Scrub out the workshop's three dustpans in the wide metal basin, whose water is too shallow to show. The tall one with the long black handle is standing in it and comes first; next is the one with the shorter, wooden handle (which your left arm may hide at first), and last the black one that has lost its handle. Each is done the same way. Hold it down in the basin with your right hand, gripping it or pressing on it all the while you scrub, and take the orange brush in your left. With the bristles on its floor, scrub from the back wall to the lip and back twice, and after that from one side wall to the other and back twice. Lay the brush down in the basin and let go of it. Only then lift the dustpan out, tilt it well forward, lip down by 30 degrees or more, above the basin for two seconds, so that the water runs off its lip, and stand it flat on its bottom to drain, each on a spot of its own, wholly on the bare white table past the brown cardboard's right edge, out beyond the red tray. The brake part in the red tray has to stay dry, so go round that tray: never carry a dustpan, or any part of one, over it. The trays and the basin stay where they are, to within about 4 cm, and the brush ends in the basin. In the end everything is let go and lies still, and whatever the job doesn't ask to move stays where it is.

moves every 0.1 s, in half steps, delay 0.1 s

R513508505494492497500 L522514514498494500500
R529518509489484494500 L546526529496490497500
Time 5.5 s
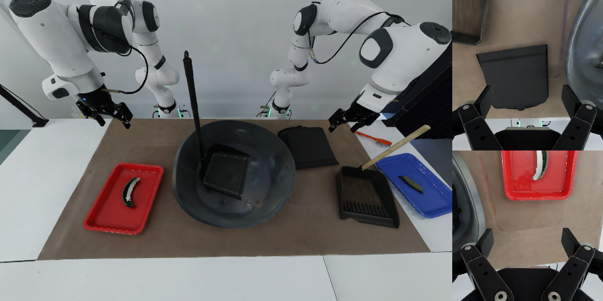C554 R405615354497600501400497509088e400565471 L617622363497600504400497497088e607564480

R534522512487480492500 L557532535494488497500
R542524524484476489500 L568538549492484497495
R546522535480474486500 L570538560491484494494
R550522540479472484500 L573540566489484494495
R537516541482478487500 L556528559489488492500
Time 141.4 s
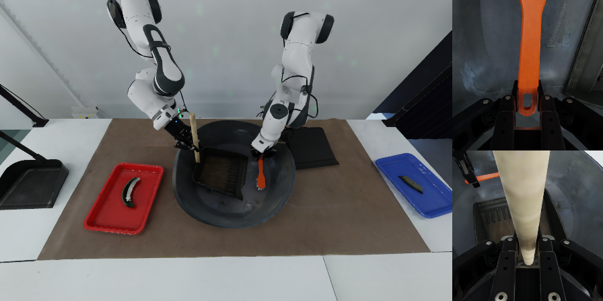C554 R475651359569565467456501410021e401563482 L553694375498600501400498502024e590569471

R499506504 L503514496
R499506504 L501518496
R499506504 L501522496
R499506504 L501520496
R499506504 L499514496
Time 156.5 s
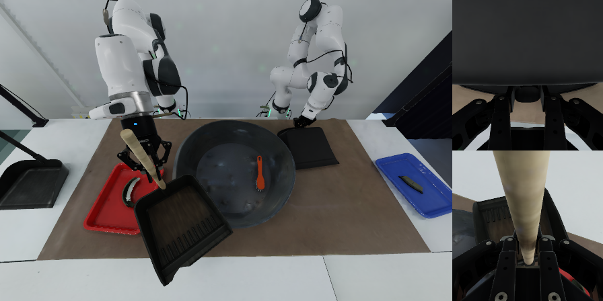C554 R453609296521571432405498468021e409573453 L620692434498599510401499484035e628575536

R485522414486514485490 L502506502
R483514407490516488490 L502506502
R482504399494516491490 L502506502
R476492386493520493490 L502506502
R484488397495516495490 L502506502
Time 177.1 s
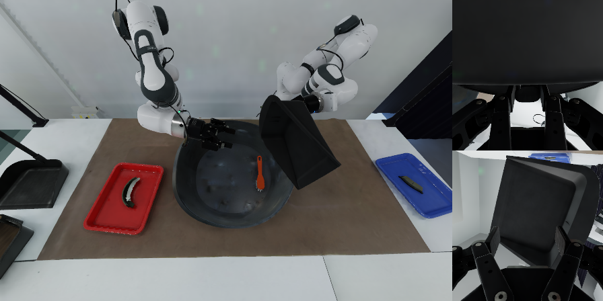C554 R522613357599505488513498599074e411567466 L550610370408511464494402484035e664587494

R582424617545480468500e498490534
R545448573532486480500e496494522
R518468536521492488500e496496511
R504480513513494494500
R498488502509496496500
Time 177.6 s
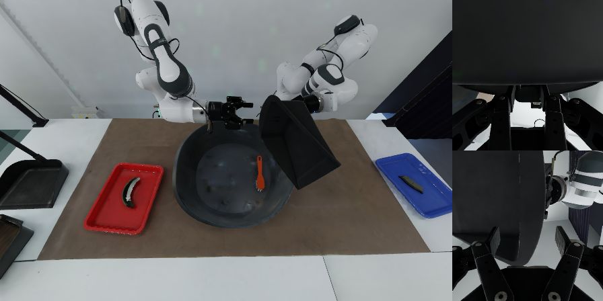C554 R530606370600496494505483598074e411566471 L550610370408511464494402484035e664587494

R498488498507496497500
R498490498507498497500
R497488495507498497500
R497490495507498497500
R499488496504498499500
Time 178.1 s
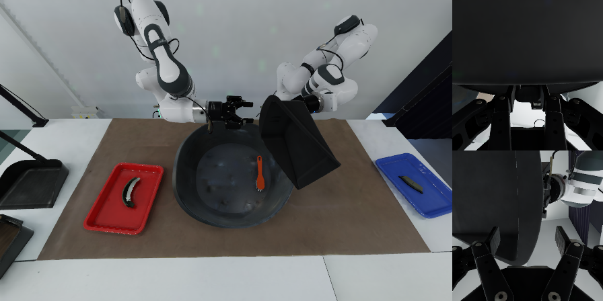C554 R530606370600495494505482598074e411566471 L550610370408511464494402484035e664587494

R499488496504498499500
R499488496504498499500
R499488496504498499500
R499488496504498499500
R499488496
R499490496
R501494496
R503498496
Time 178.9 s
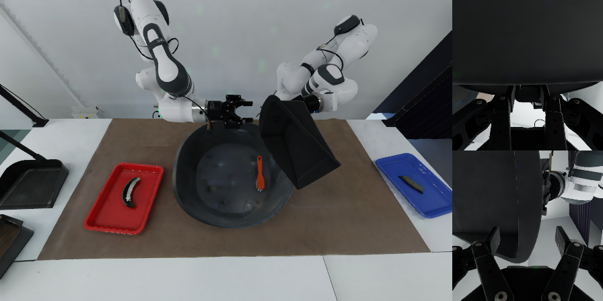C554 R529604370600494494504480598074e411566471 L550610370408511464494402484035e664587494

R504500499
R504502499
R504504499
R502506498
R502506498
R502506498
R502506498
R502506498
R523504496
R542504495498496502500
R544504494
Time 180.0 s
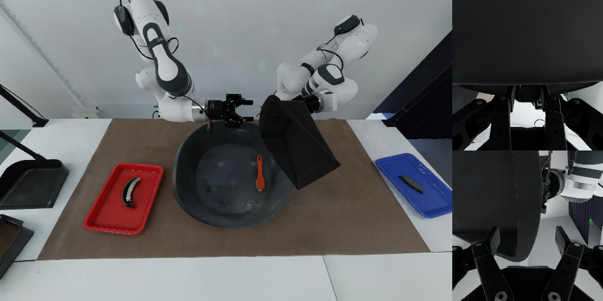C554 R531603371600494496503481598074e412566470 L550610370408511464494402484035e664587494

R549508487
R548510482
R546510482
R540510483
R537510487
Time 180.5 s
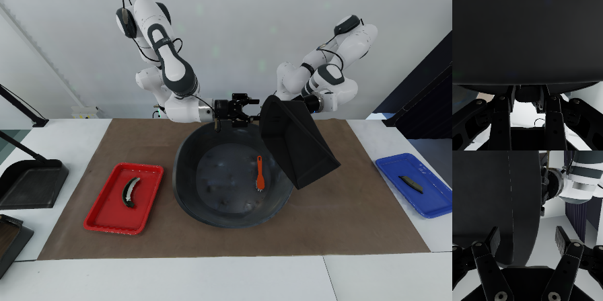C554 R537602371600494498501482598074e414567468 L550610370408511464494402484035e664587494

R533510486
R529510487
R531508487
R531508487
R531508487
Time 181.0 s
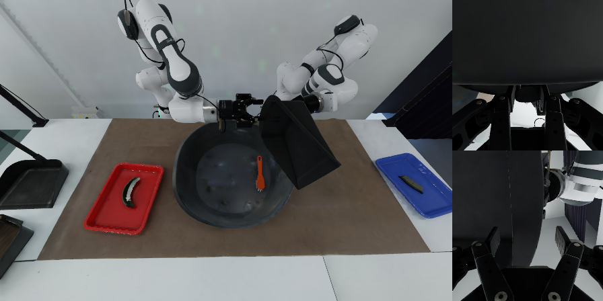C554 R540602370600494498501482598074e415568467 L550610370408511464495402484035e664587494

R525510486
R521510486
R517510487
R515510486
R514508488
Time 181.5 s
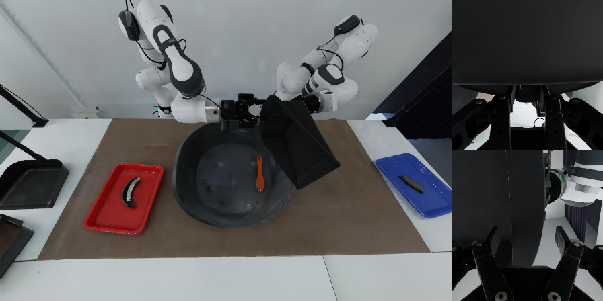C554 R542602370600494498501482598074e416568466 L550610370408511464495402484035e664587494

R514508488
R514508488
R514510488
R514510488
R512508490
R510506490
R508504489
R508504491
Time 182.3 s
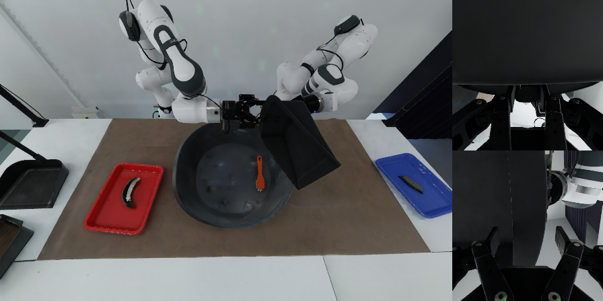C554 R543603370600495498501482598074e417569466 L550610370408511464495402484035e664587494

R508504491
R506504491
R506504491
R508504491
R508504491
R508504491
R506504491
R506504491
R505504493
R505502493
R505502493
R505502493
R505502493
R505502493
R503500492
R503500494
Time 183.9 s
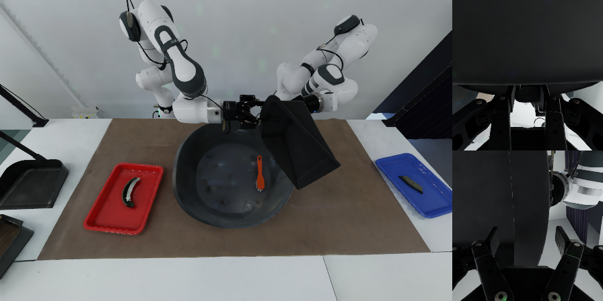C554 R544604369600495497502481598074e417569465 L550610370408511464495402484035e664587494

R501500496
hold
R496498497
R496498497
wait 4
R500498502498500500460
R500498502498500500460
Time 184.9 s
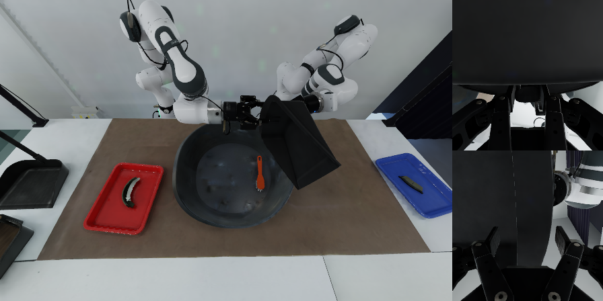C554 R544604369600495496503481598072e418569465 L550610370408511464495402484035e664587494

R500498502498500500460
R500500502498500500460
R496500497498500500460 L493500505
R494500497498500500460 L493500505
R494500497498500500460 L493500505
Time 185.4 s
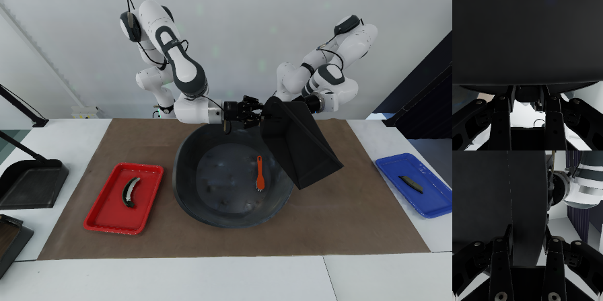C554 R544604369600495497502481598040e418569465 L551610370408512462495402483035e664587495

R494500497 L493500505
R494500497 L493500505
R494500497 L493500505
R494500497 L493500505
R494500497 L493500505
R496500497 L493500505
R496500497 L493500505
R496500497 L493500505
R496500497 L493500505
R496500497 L493500505
R496500497 L493500505
R496500497 L493500505
R496500497 L493500505
R496500497 L493500505
R496500497 L493500503
R496500497 L493500503
R496500497 L495500503
R496500497 L495500503500502500525
R496500497 L495500503500502500525
R496500497 L495500503500502500525
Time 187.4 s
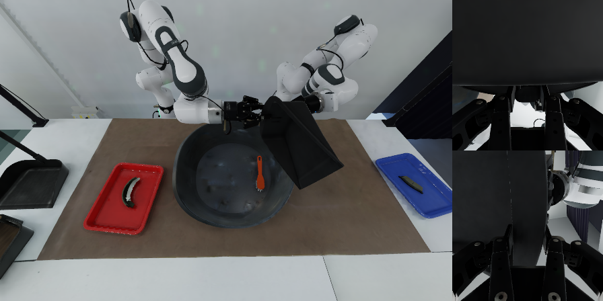C554 R543604368600495496502481598040e418569465 L549609372407511465495401484049e664587495

L501504496500498498517
R505498507 L513508484500494498500
R506498509 L515510483500492498500
R506498509 L515510483500492498500
R506498509 L515510483500492498500
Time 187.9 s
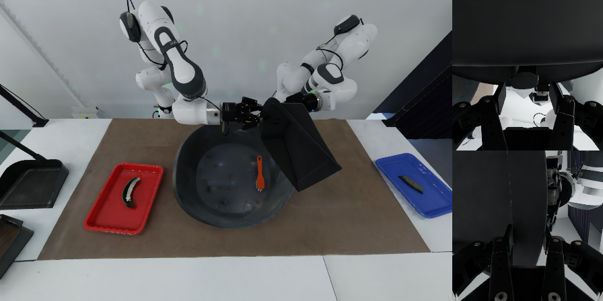C554 R543604368600495496503482598040e418569465 L548609373406510466495401484060e664587495

R505498507 L515510483500492498500
R505498507 L518510481500492498500
R503498507 L515510483500492498500
R501498504 L513508486
L510506488
L510506490
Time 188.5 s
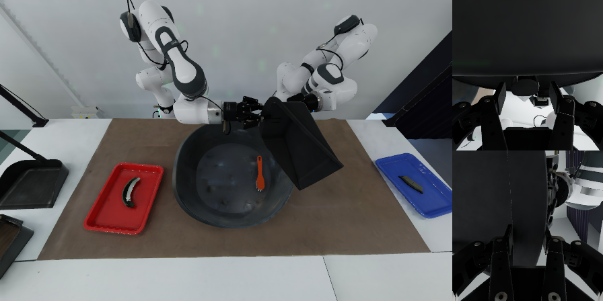C554 R544604369600495497502482598040e418569465 L549609372407511465494401484060e664587496

L510506490
L510506490
L535502498
L559500509
R469500494497498504490 L580496519
R439502489495496507490 L587494534
R435504490495494507490 L570492537
R418504495490490508490 L564492540501504496500
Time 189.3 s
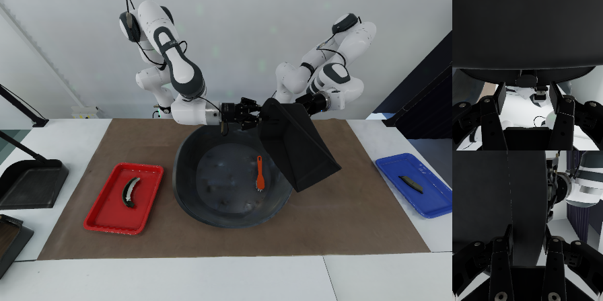C554 R539604366600496497503484599040e416569464 L560609372408511462494401484060e663587503

R408508501490488512490 L559494542501504494500
R409510510489486514490 L556496541501504492500
R404516515484482519490 L544504537501504486500
R401522520479478525490 L533514532500504478500
R421518522482482521490 L519514528500504480500e475486538
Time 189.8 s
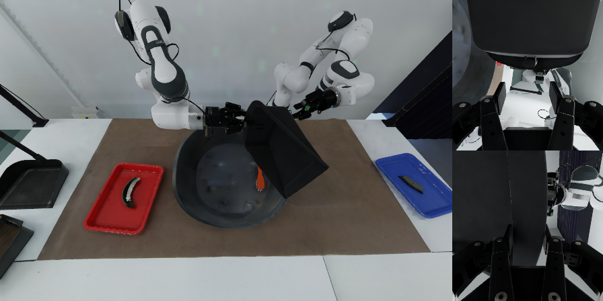C554 R524607363600506505495495600040e413568464 L569609376409516463488402486060e662586512

R423520520480480523490 L509522520501504474500
R425524523475476526490 L503532515500504467500
R419528522468472529490 L501542508501504460500
R412528514466470530490 L499550504502502456500
R409526510466470532490 L500552500504500454500
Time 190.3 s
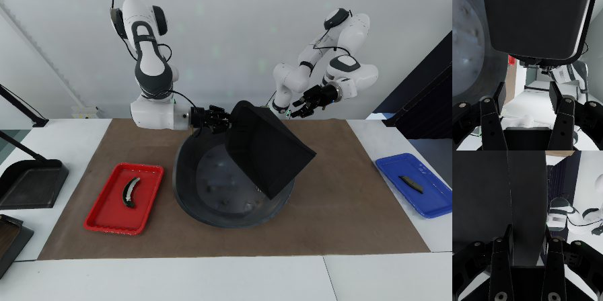C554 R510612365596523517481510598040e409568464 L568611380411528464473404491060e657584517

R409528510466470532490 L502552498504500454500
R411530508466470532490 L505552497504500454500
R413532506466470532490 L507550497502500454500
R413532506466472532490 L507548495502500454495
R414534504465472534490 L507546493502500454495
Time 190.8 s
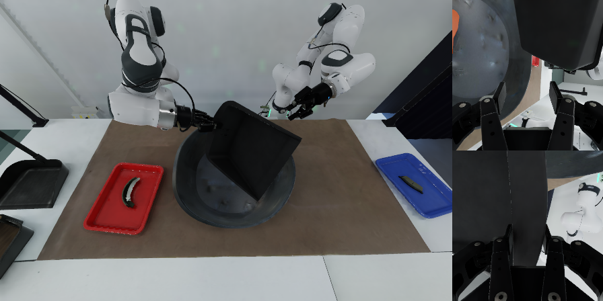C554 R494618366585546525460526588040e407568463 L566617381420548464450413495060e649578518

R418534505465472534490 L509546494504500456495
R421534508465470534490 L510546492504500456500
R431532510466470532490 L512544492504500456500
R439532513466470532490 L512542492502498454500
R450534515465472534490 L512542492502498454500
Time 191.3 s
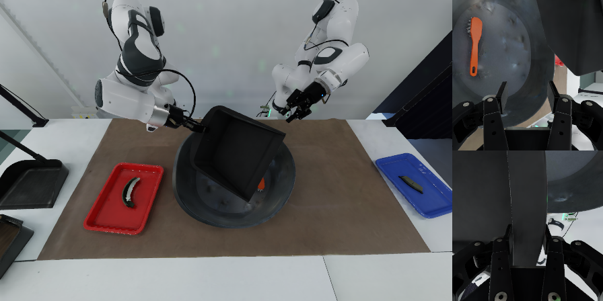C554 R480627366567570526437534570040e407567464 L565623382434566463430429500055e640573519

R460536517463472534490 L512542490502498454500
R477540514461472534490 L512544490502498456500
R487542514461474534490 L514544488504498456500
R492548519461474534490 L514544488502496456500
R494550521461474534490 L514542488502496456500
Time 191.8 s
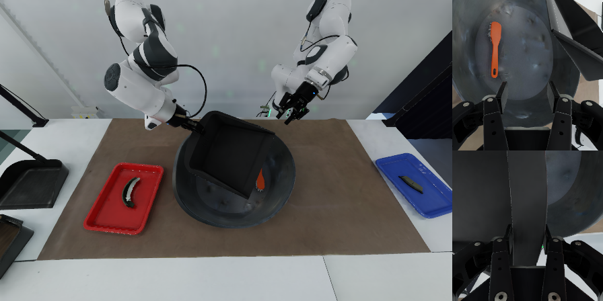C554 R478633367548585520420533550040e408567467 L563628382449577462416446503055e632570520

R492550523460474531490 L512544488502496456500
R490548523460474531490 L513544486502496456500
R485558524460474531490 L510550481502496456500
R481568525460474531490 L508554479502496456500
R478582522469480523490 L505556474502494458495
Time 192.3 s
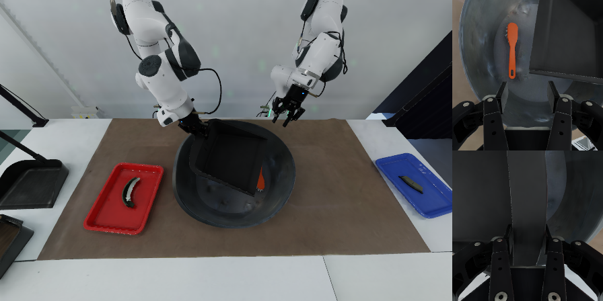C554 R479646369526597504406524526040e408565471 L562635382470587460405470506055e623567519

R474590522477486516490 L503558470501494460495e430478461
R468584517484492509490 L504552468500494465500
R465584512489496506490 L499556463498494467500
R465582512491498504490 L495562458498494467500
R470564509493500503490 L495556460497494471500
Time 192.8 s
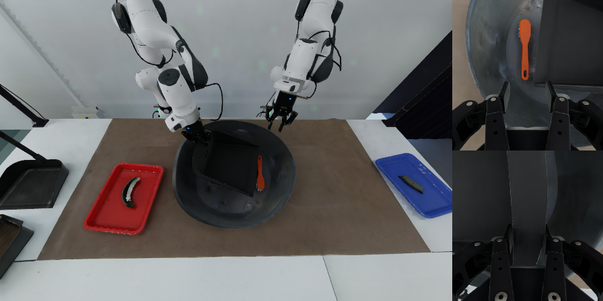C554 R476662371521598499404521520040e408565473 L559644381486590459401488507050e614564514

R477540506495500503490 L492560458499494473500
R482518501 L492558456499494473500
R487502495 L494556454498494475500
R489498494 L497544459497494481500
R489498494 L499538461499496484500
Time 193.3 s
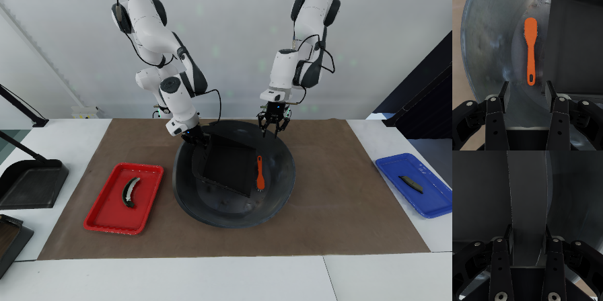C554 R475666372521598499404520519040e408565473 L555652377498591458400501508050e608563508

R489498494 L502534466499496486500
R489498494 L506530469499494486500
R489498494 L506528469498494487500
R489498496 L503528470498494487500
R492500499 L503528470498494487500
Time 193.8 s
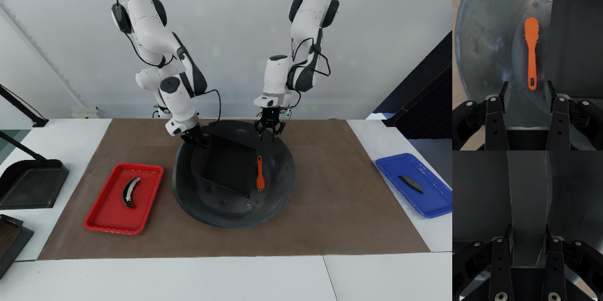C554 R474666371520598498404520519040e408565473 L553656376503590457401507509050e605562503

R495498503 L503528470498494487500
R499498506 L505526471498494489500
R501496506 L509522473499494492500
R501496506 L513518476499494494500
R501496506 L515514476499494496500
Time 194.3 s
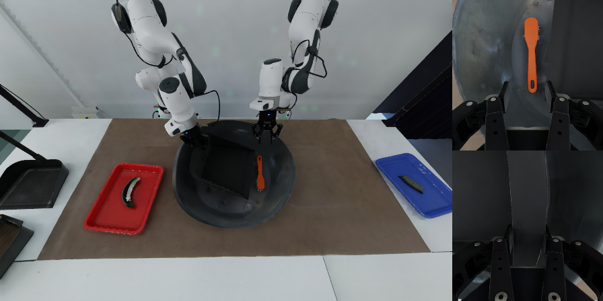C554 R473666371520598497404520519040e408565473 L552658375505590457401510509050e603562501

R501496506 L514510478499494496500
R501496506 L512510478499494496500
R499496506 L512510478499494496500
R499496506 L512512480499494496500
R497496504 L514512480499494496500
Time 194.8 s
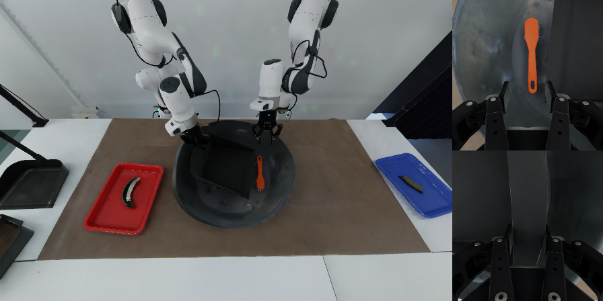C554 R473666371520598497404520519040e408565474 L552658374505590457401510509050e603562501

L514512480499494496500
L514512480499494496500
L514512480499494496500
L514512480499494496500
L510512481501494496500
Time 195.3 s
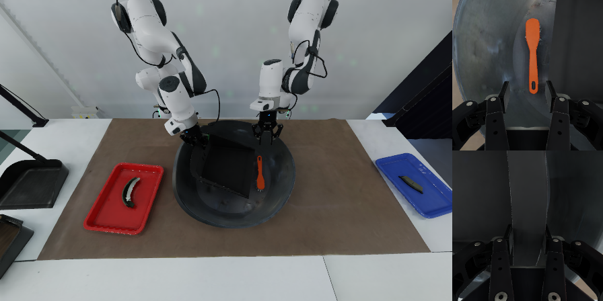C554 R473666371520598497404520519040e408565474 L553658374507590456401511508050e603562500

L505510487
L499506492
L499502496
hold
hold
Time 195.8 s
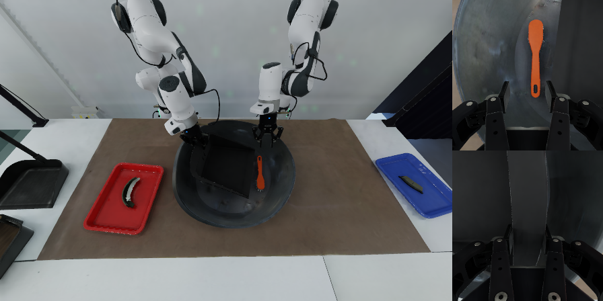C554 R473666372520598497404520519040e408565474 L553660372508590457401512506050e602562497

L504498501
L504498501
L504498501
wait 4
R500524500 L502522500504500509500
R498548502500500502490 L503544496509500520500
R498562500 L501568494510500532500
R498568498499498504490 L499584492513502541500
R501560492 L501592494514504543500
R504552489 L498590498512506543500
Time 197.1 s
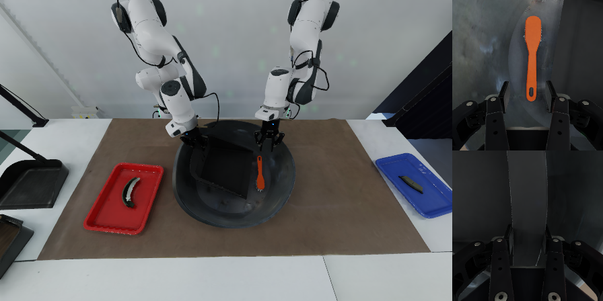C554 R472673373519598496404519519040e408565474 L554669369494592462400495504050e602563492

R507538485 L496562499508506532500
R507532485 L496554499505504527495
R507530485 L494546501503502525495
R506528487 L496542499503502525500
R506526487 L500534500501502518500
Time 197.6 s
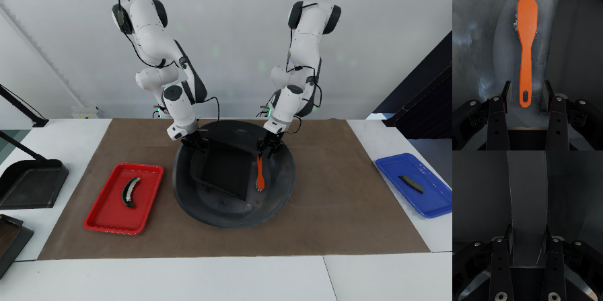C554 R472677373518598496404519519040e409565472 L554681369475592470403476504045e600564484

R508522487 L504530499499502516500
R508520487 L503526496499502514500
R509516485 L503522494499502514500
R509516485 L503522492498500512500
R507516485 L502520490498500512500
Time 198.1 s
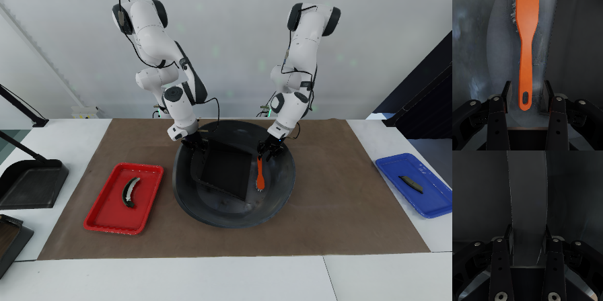C554 R472678373518598496404518519040e409565472 L554685369468590472405468504045e599565481

R507516485 L502520490498500512500
R507516485 L502518490498500510500
R507516485 L502514490499502508500
R507516485 L501508492
R506514487 L501504494
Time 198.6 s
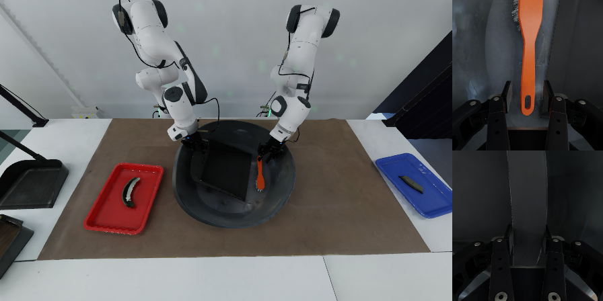C554 R472679373518598496404518519040e410565471 L554688368465589472407464503045e598565478

R508510487
R508508491
R505506495
R505506495
R505506495
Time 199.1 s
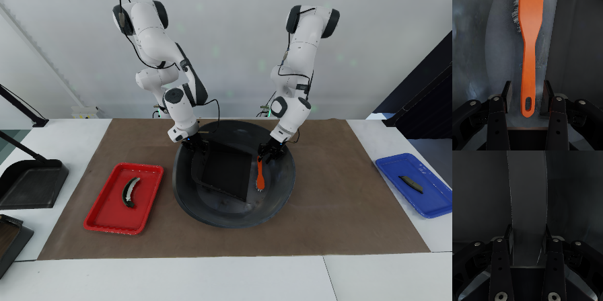C554 R472679372518598496403519518040e410566471 L554688368464589472407463504045e597565478

R505506495
R505506495
R505506495
R505506497
R504506499
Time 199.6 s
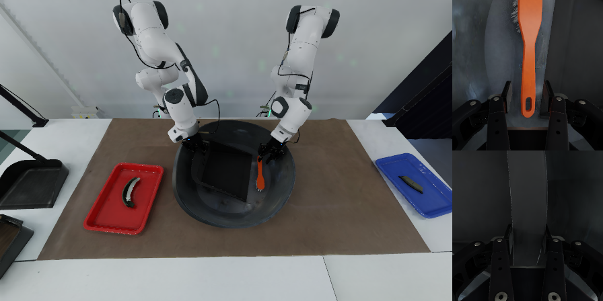C554 R472679372518598496403519518040e410566470 L554688368463588472407463504045e597565478

R502504500
R501504504
R501502504
R501502504
R501502504
R501502504
R501502504
R501502506
R501502506
R499506504 L497500506496498489500
R499508504 L494500509490496478500
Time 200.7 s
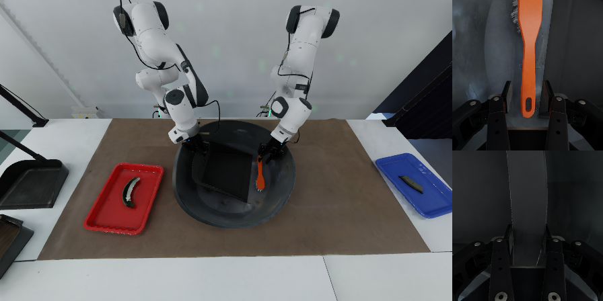C554 R473680371518598496403519518040e411566469 L554688367464589472407464505045e597565478

R499508504 L491500515484496465500
R499508504 L490500521484494465500
R501506504 L489500526485494473500
R501506504 L491498527484494477500
R501506504 L500494524485496481500
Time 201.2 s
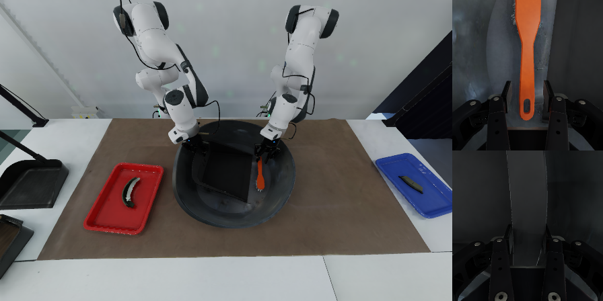C554 R472680371518598496403519518040e411566469 L552689368482592465402483505045e597565478

R501506504 L499492526484496477500
R501506504 L499500526484496477500
R501506504 L497510528484496477500
R501504504 L498520524488496486500
R501502504 L499522516493498493500
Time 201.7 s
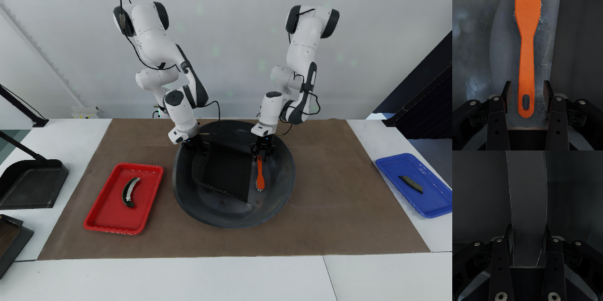C554 R472680371518598496403519518040e411566469 L551691371497591458400499505045e597565478

R501502504 L501524508
R501502504 L501524506
R501502504 L497522504
R501502504 L493520503
R501502504 L490518500
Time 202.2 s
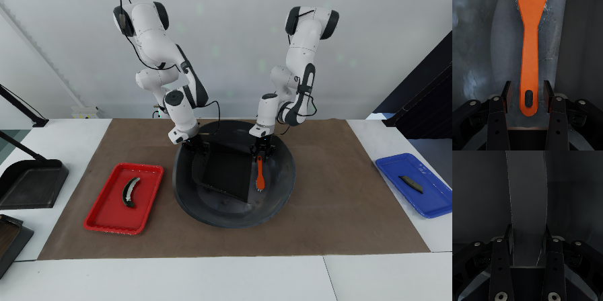C554 R472680371518598496403519518040e411566469 L553696372500591458400502504045e596566476

R501502504 L490518500
R501502504 L490512500
R501502504 L490508500
R501502504 L490502500497500506500
R501502504 L490500500495500505500
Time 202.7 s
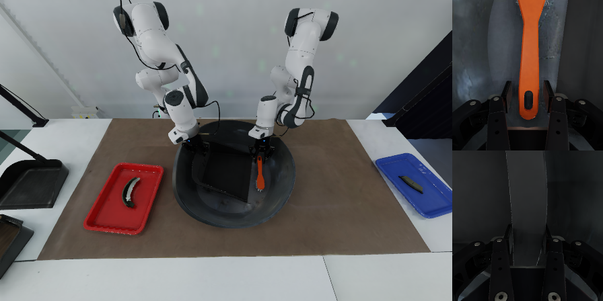C554 R472680371518598496403519518040e411566469 L553698372500591458400502504045e595567474

R501502504 L492498501495500505500
R501502504 L492500501495500505500
R501502504 L492500501
R501502504 L492500501
R499502504 L492500501
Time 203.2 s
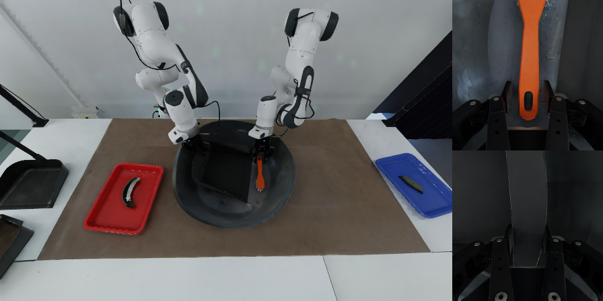C554 R472680371518598496403519518040e411566469 L553698372500591457400502503045e595567474

R499502504 L492500501
R499502504 L492500501
R499502504 L493500503
R499502504 L495502503
R499502504 L495500503
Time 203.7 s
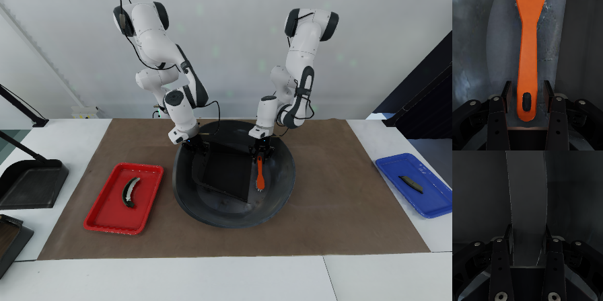C554 R472680371518598496403519518040e411566469 L552698372498590456400500504045e595567473

R499502504 L497500504
R499502504 L497500504
R499502504 L497500504
R499502504 L497500504
R499502504 L497500504
R499502504 L497500504
R499502504 L497500504
R499502504 L497500504
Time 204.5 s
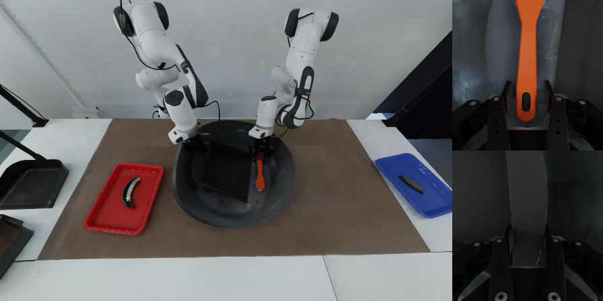C554 R472680371518598496403519518040e411566469 L552698372498590456400500504045e595567473

R499502504 L497500504
R499502504
R499502504
R499502504
R499502504
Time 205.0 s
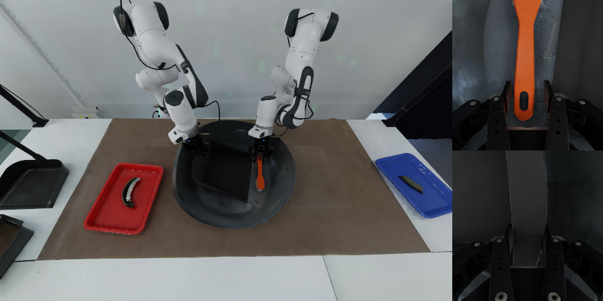C554 R472680371518598496403519518040e411566469 L551698372498590456400500504045e595567473

R499502504
R499504504 L502500502502500498460
R499508504 L502500502502500498460
R499508504 L502476502502500498460
R499508504 L504456503502500498474
R499508504 L504442503500500498476
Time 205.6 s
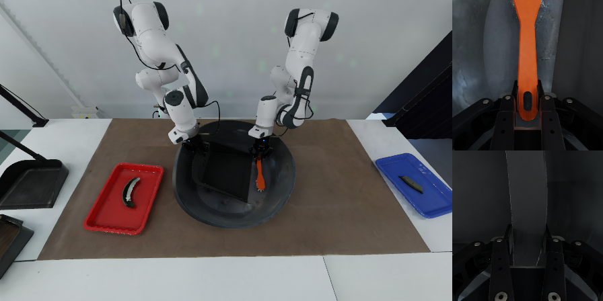C554 R472680371518598496403519518040e411566469 L550697372497590456400498503024e596566474

R499508504 L508444503501502496476
R499508504 L511442506501500496476
R499508504 L512448510
R499508504 L512452514
R499508504 L509458516
